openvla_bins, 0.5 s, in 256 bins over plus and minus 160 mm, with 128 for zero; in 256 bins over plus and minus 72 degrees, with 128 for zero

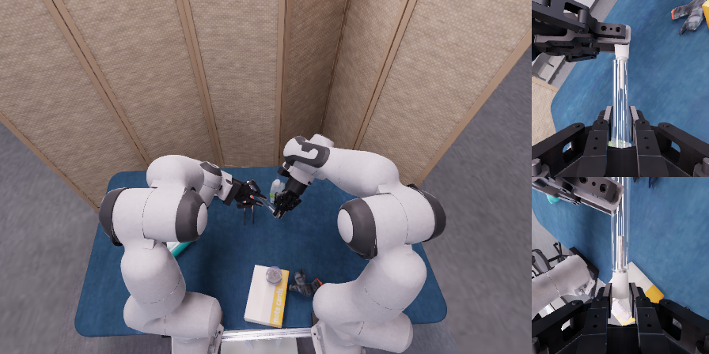R 51 138 1117, -48 84 26, 71 19 67, 18. L -19 95 1177, 84 40 36, -49 85 19, 17. Camera 1205, -1 -56 -83

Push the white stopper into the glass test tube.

123 123 133 128 128 128 1 128 128 128 128 128 128 0
